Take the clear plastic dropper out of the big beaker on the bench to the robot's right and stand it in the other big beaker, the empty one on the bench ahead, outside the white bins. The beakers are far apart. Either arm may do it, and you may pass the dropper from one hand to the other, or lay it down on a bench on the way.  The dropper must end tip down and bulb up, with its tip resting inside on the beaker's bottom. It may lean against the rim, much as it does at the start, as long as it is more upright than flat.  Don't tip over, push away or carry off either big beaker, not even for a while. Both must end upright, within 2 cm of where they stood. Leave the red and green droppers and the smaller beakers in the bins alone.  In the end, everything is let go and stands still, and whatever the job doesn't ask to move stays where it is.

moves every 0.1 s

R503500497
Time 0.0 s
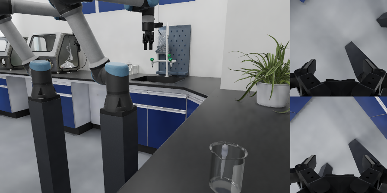C514 R504499571499600501532501405085 L372501640499600498533498406085

R506500493
R515500484500499500500
R522501476500498500500
R533502463500497500500
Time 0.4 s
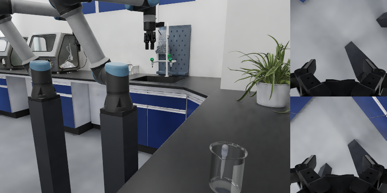C514 R507499568499600501533502406085 L372501640499600498533498406085

R542502452500496500500
R552503438500495500494
R558504427499494501494
R562505418499493501491
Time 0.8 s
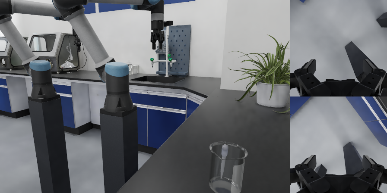C514 R519499555500600501537501407082 L372501640499600498533498406085

R563506412499492501490
R561506408500491501493
R560507406500491501494
R557508403500490500493
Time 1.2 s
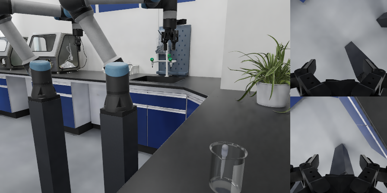C514 R535500534499600501543501410074 L372501640499600498533498406085

R555509402500490500494
R551509400500489500493
R549509398500489500493
R545510396500488500492
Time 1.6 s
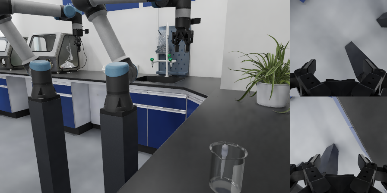C514 R546502513499600501550501413069 L372501640499600498533498406085

R542511394500488500492
R538512393500487500492
R534513392500487500492
R529513391500487500492
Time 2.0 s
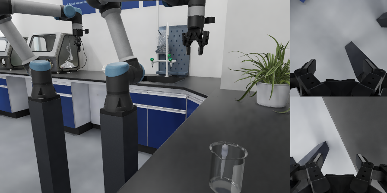C514 R557504485500600501560501420060 L372501640499600498533498406085

R525514390500487500493
R520515389500487500492
R517516388500487500493
R512517388500487500493
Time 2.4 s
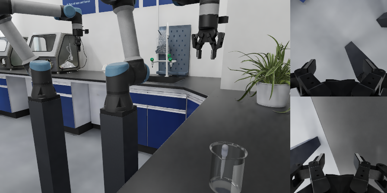C514 R563508458500600501568501427053 L372501640499600498533498406085

R508518387500487500493
R503519387500487500494
R499520387500487500494
R494521387500487500495
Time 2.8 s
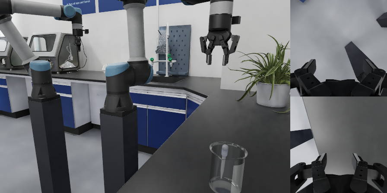C514 R564512432500600501576500435046 L372501640499600498533498406085

R490521388500487500495
R486522389500488500495
R483522389500488500500
R478523390500489500500
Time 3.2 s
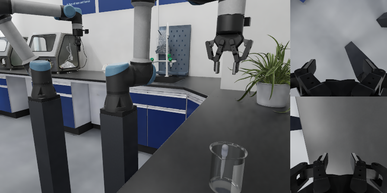C514 R561516405500600500582500443042 L372501640499600498533498406085

R475523391500489500500
R471524392500490500500
R468525393500490500500
R465525394500491500500
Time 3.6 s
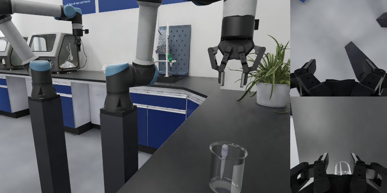C514 R555522379500600500587500451041 L372501640499600498533498406085

R463526395500492500500
R462525402500493500500
R462524408500494500500
R466521422500495500500
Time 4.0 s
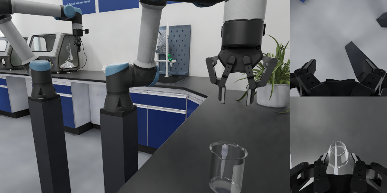C514 R547527355500600500590500456041 L372501640499600498533498406085

R469518433500495500500
R476514450500496500500
R481511463
R487508477
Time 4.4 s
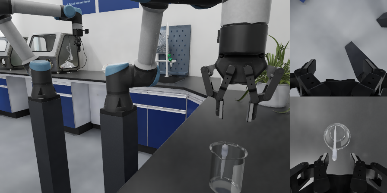C514 R541530343500600499591499460041 L372501640499600498533498406085

R492506487
R495505493
R497504497
R498503499
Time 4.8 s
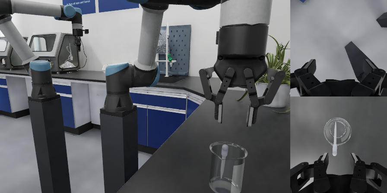C514 R539531339500600499592499460041 L372501640499600498533498406085

R498503499
R498502500
R498502500
R499502500
R499502500
R499502500
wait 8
R500504500
R499509500
R496521501
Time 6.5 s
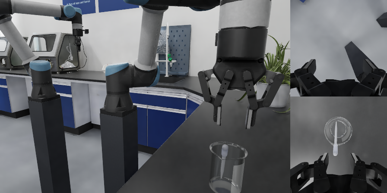C514 R539532339500600500592500460041 L372501640499600498533498406085

R494534501500499500500
R494541501
R494545501
R496540502
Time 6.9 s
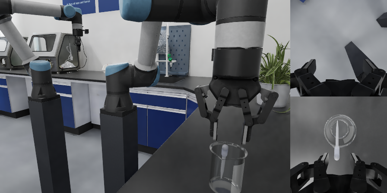C514 R537541339500600500592500461041 L372501640499600498533498406085

R497533502
R498523502
R499515501
R499509501
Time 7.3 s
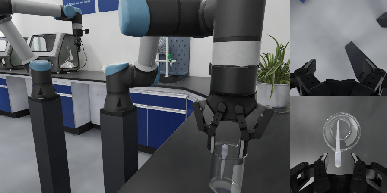C514 R537546339500600500592500461041 L372501640499600498533498406085

R500505501
R500503501
R500502501
hold
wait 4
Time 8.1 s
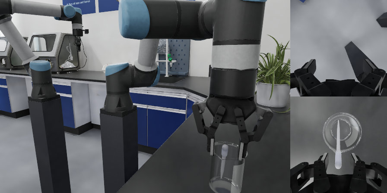C514 R537548340500600500592500461041 L372501640499600498533498406085

hold
hold
R500499500500499500460
R500499500500499500460
R500499500500499500460
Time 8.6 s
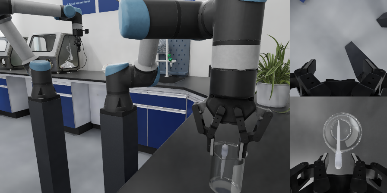C514 R537548340500600500592500461034 L372501640499600498533498406085

hold
R500499500500500500473
R500499500500500500488
R500499500500500500495
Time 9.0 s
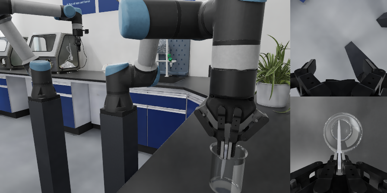C514 R537548340500600500592500462005 L372501640499600498533498406085

R500499500500500500495
R500494499500500500495
R500488497
R499472494
R499456490
R498431485
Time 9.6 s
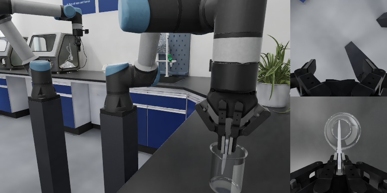C514 R536543339500600501592500462005 L372501640499600498533498406085

R497411481
R501399497
R504392514
R512410549
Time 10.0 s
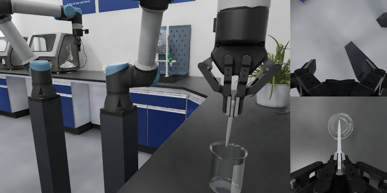C514 R536525337500600501592500462005 L372501640499600498533498406085

R519430579
R525453603
R527471619
R526483628 L502500499
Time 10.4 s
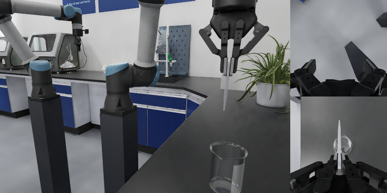C514 R542509359500600500592500462005 L372501640499600498533498406085

R525489632500501500495 L504501499501500498500
R522493634500502500495 L509502497501500496500
R519495634500504500495 L514502496502500494500
R515496635499505500495 L522503493503500491494
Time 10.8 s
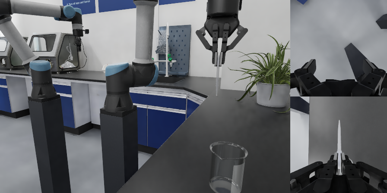C514 R548507391500600501592500461005 L374502640501600498533498406085

R512496635499506500495 L528504491504500489494
R508496635499508500495 L536505488505500487490
R505497636499509500495 L543506486506500485490
R501497636500510500495 L551507484507499482490
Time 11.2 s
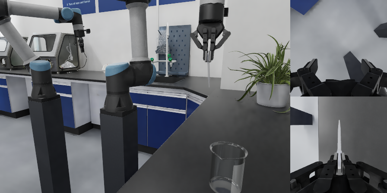C514 R551506423500600500589500455005 L382503637511599502533498406078

R498498636500511500495 L558508483508499480492
R494498636500512500495 L564508481508499478489
R491498635500512500495 L568509481509500477491
R487498635500513500495 L571509481509500475488
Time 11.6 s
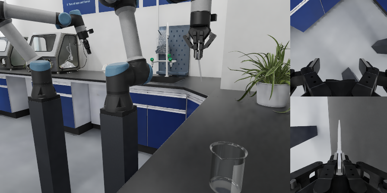C514 R551506456500600500585500447005 L397506633528596509534499406069

R484499635500514500495 L573509481510500474489
R480499634499515500495 L573508482510499473488
R477499634499515499495 L574508482511499472490
R473499633499516499495 L574507484511499471488
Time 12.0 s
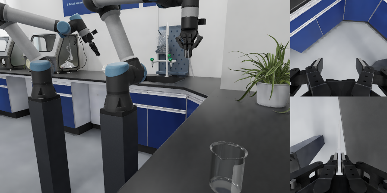C514 R548506488500600500578500437005 L414508629548586517534500406059

R471499632500516499495 L574507485511499471489
R467499631500516500495 L574507486511500471488
R464500631500516500495 L574507488511500471490
R461500630500516500495 L574507489511500471489
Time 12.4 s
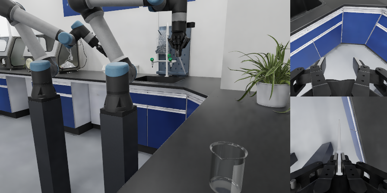C514 R541506520500600500569500427005 L433510626567570524534500406048

R458500629500516500495 L574506491511499471491
R456499628500516500495 L573506493510499471491
R454499628500516500495 L573506495510499472492
R452499627500515499495 L573505498510499473492
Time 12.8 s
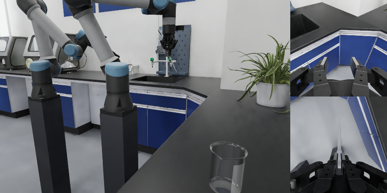C514 R532506551499600500559500419005 L451511624582550530534500406040

R449499627500515499495 L573505500510499473494
R447499626500514499495 L573504503510499475495
R445499626500513499495 L572504505509499476500
R442499625500512499495 L567503508509500477500
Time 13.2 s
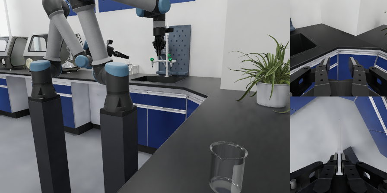C514 R522506577500600500550500413005 L466512624589531533535500406035

R440500624500511499495 L562503509508500479500
R440500619500510499495 L554502510507500481500
R440500614501509499495 L547501511507500483500
R446500600501508500495 L539501511506499485500
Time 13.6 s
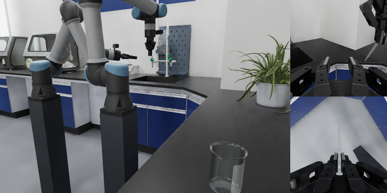C514 R507507610500600499541499409005 L482512626593512535535500406034

R452500587501507500495 L533500510505499487500
R462499566501506500495 L524500508504499490500
R472499550500504500495 L518500507503500493500
R482499532 L512500505502500495500
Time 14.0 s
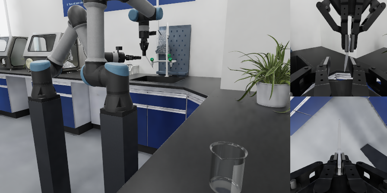C514 R497507627500600500537500407005 L489512628593502536536500407034

R489498519 L507500503501500497500
R494498511 L504500502
R497498506 L502500501
R498498503
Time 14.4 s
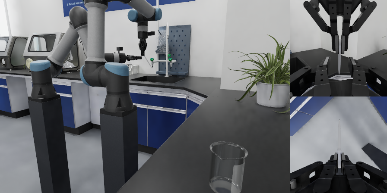C514 R496507630500600499536499407005 L490512629593500535535500407034

R499498502
R499498502
R499498501
R500498501
R500498501
R500498501
R500498501
R500498501
R500498501
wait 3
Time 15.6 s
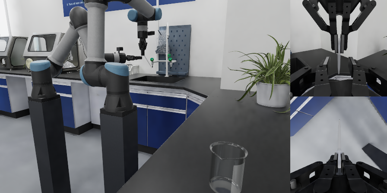C514 R496507631500600500536500407005 L490512629593500536536500407034

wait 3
L504500501
L507501503
L517502508
L526503512
L533504515
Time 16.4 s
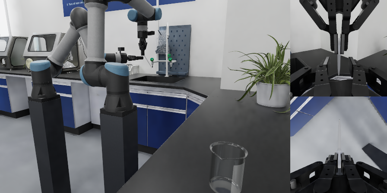C514 R495506631500600500536500407005 L493513630593500536536500407034

L537504516
L533503514
L527502512
L518502508
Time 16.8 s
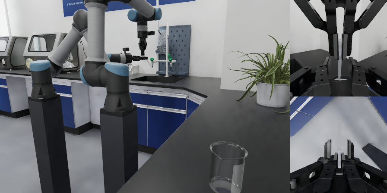C514 R495506631500600500536500407005 L501513633593500536536500407034

L511501505
L506501503
L504501501
L502501501
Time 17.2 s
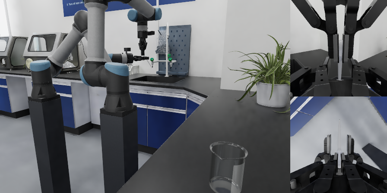C514 R495506631500600500536500407005 L503513634593500536536500407034

hold
hold
hold
L501501500500500500466
L500501500500500500466
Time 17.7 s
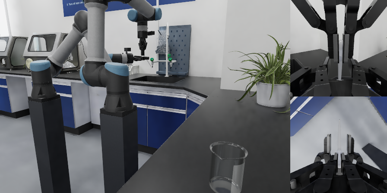C514 R495507631500600499536500407005 L503514634593500536536500407034

L500500500500500500466
hold
L500500500500500500476
L500500500500500500490
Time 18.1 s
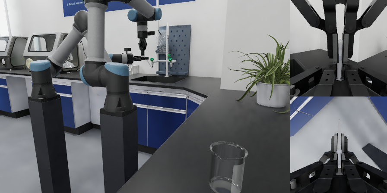C514 R495507631500600500536500407005 L503514634594500535535500406008

L500500500500500500492
L500500500500500500493
R500500500500500500530 L500500500500500500493
R500500500500500500530
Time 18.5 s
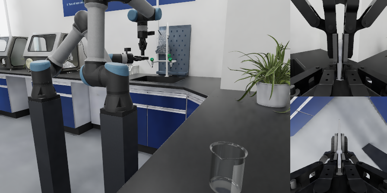C514 R495507631500600500536500407005 L503514634594500535535500406008

R500500500500500500530
R500500500500500500530
R500496500500500500518
R500492500
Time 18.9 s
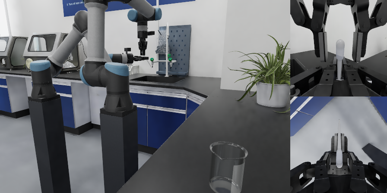C514 R495507631500600500536500407035 L503514634594500535535500406008

R500481499
R501470498
R503455493 L497500504
R505444488 L494500508
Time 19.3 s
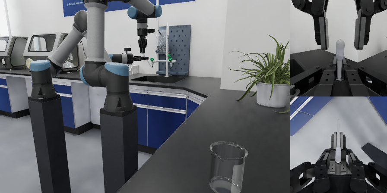C514 R495501630500600499536499407035 L503514634594500535535500406008

R507443484 L485500518499499501493
R508445481 L477501527498498502493
R508456482 L465501542496495504493
R507465485 L455500554494492506493
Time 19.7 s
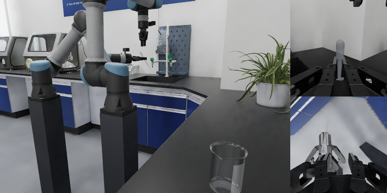C514 R497489626500600499536499407035 L499515641593502537537499407008

R505477490 L444500567490489510493
R504485494 L435501577488486512493
R502491497 L429501584485482515493
R502494498 L425502587483480517493
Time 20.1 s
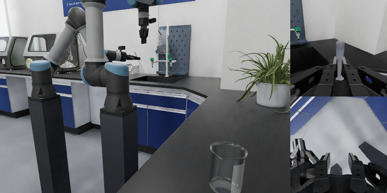C514 R498485624500600499536499407035 L485515658587515546547495412008

R501495499 L423502589481477519493
R501496500 L421503590479476521493
R501496500 L420503590478475522493
R501496500 L419503590478474522493
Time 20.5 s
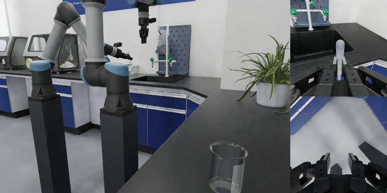C514 R498485624500600499536499407035 L470517678575535556562492422007

R501496500 L419502589479474522493
R501496500 L419501589479474521493
R501497500 L423500585480476520493
R501498500 L427499581481477519493
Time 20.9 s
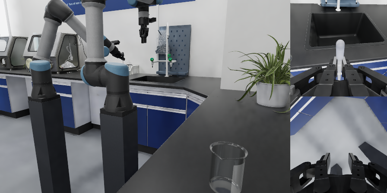C514 R498484624500600499536500407035 L449519702550560562580493441007

L436498570484480517493
L445497560486482515493
L458496545489486511493
L468496533492489509493
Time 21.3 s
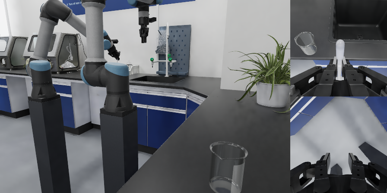C514 R498484624500600500536500407035 L436519717532573560589498454007

L479497521495493505493
L488498513497496503493
L493499507498498502493
L497499504
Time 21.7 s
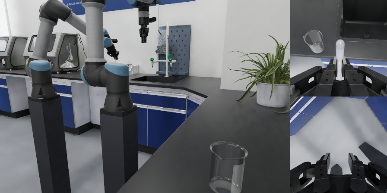C514 R498484624500600500536500407035 L432518721527576558591500458007

L498500502
hold
hold
hold
